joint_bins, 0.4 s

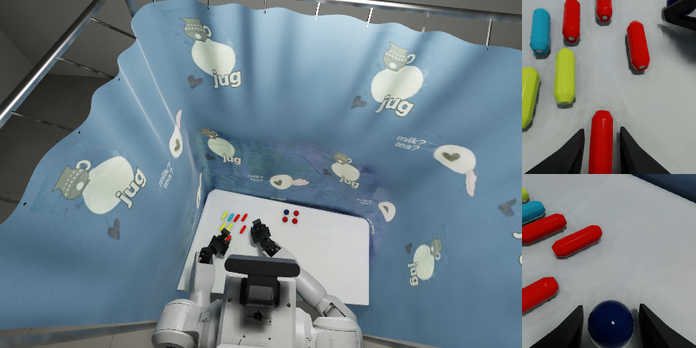R joints -3 -25 48 101 -30 -29 -20, 480 48 20, 69 42 -59, 52 -85 1, 44. L joints -28 3 5 -115 -24 33 43, 396 196 18, 61 -36 -71, -51 -86 0, 29. Camera 53 12 1400, 49 2 -87, 9 -100 2

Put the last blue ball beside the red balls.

128 128 128 128 128 128 127 125 128 128 127 127 130 128 126 89
